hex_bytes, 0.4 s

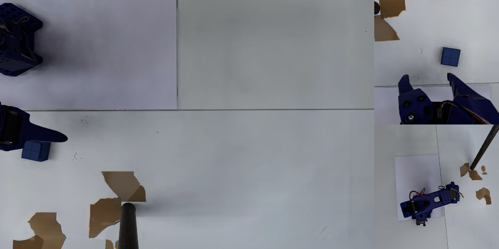R -212 359 -27, 5 97 -22, -100 6 6, 53. Camera 419, -1 100 -3, 100 1 0

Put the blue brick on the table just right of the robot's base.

7386BA7C98CA8134EA859
